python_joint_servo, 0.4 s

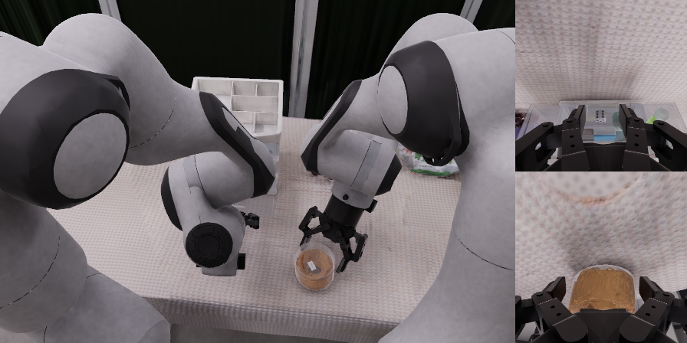R joints 22 17 -7 -146 35 131 -31, 296 -98 24, -50 29 -82, -50 -87 0, 85. L joints -24 -8 -2 -167 133 155 -23, 338 111 98, 67 3 -75, -5 100 0, 40. Camera -208 3 911, 64 6 -77, 10 -100 1
right.servo_j([0.385, 0.305, -0.118, -2.545, 0.614, 2.286, -0.534])
right.gripper.move(0.085)
left.servo_j([-0.417, -0.131, -0.034, -2.912, 2.314, 2.702, -0.396])
left.gripper.move(0.040)

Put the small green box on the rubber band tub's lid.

right.servo_j([0.367, 0.192, -0.156, -2.503, 0.503, 2.145, -0.456])
left.servo_j([-0.226, -0.365, 0.013, -2.991, 2.129, 2.939, -0.002])
